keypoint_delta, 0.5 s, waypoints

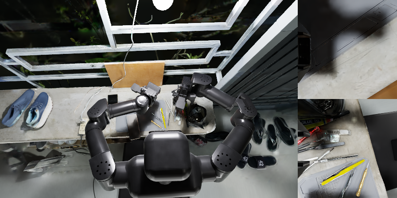R 194 1090 326, -8 96 -26, -96 0 27, 40. L 0 1159 355, -1 100 0, 53 0 85, 45. Camera 1216, 0 95 32, 100 0 0

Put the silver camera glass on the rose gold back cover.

R499500500505501500496501502 L497488497496500491508500513
